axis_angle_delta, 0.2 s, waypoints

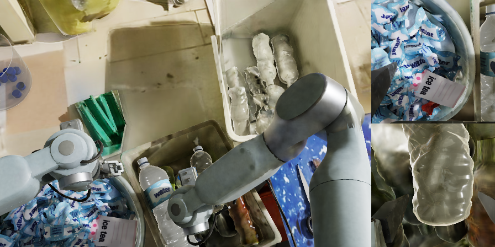R 283 -125 108, 16 -26 -95, 9 -96 28, 83. L 345 176 281, 8 6 -100, 17 -98 -5, 101. Camera 108 -23 1185, 38 -5 -93, -12 -99 0

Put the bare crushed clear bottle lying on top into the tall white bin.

right position: 0.2 -0.4 -1.2; rotation: -0.03 0.05 -1.00 0.4; gripper: 4.5
left position: 0.0 0.0 0.0; rotation: -0.53 -0.30 0.79 0.1
